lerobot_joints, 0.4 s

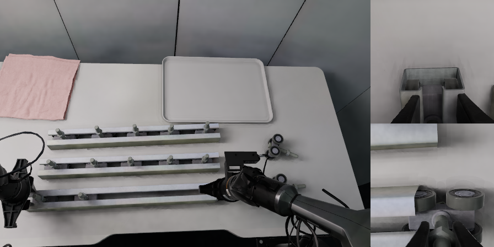R joints 45 87 -34 -12 36 55, 181 -162 65, 15 0 -99, -1 -100 0, 18. L joints 20 85 -27 -1 38 -71, 173 369 54, 0 0 -100, 100 3 0, 29. Camera 28 22 843, 42 -9 -90, -3 -100 9
{"right_j1.pos": 45.3, "right_j2.pos": 87.1, "right_j3.pos": -33.6, "right_j4.pos": -11.7, "right_j5.pos": 36.4, "right_j6.pos": 54.5, "right_grip.pos": 18, "left_j1.pos": 19.8, "left_j2.pos": 84.7, "left_j3.pos": -27.4, "left_j4.pos": -0.8, "left_j5.pos": 37.8, "left_j6.pos": -71.3, "left_grip.pos": 30}

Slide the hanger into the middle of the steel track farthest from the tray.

{"right_j1.pos": 47.8, "right_j2.pos": 89.3, "right_j3.pos": -36.1, "right_j4.pos": -11.5, "right_j5.pos": 35.7, "right_j6.pos": 55.3, "right_grip.pos": 15, "left_j1.pos": 20.0, "left_j2.pos": 86.5, "left_j3.pos": -27.1, "left_j4.pos": -1.3, "left_j5.pos": 37.2, "left_j6.pos": -70.8, "left_grip.pos": 30}
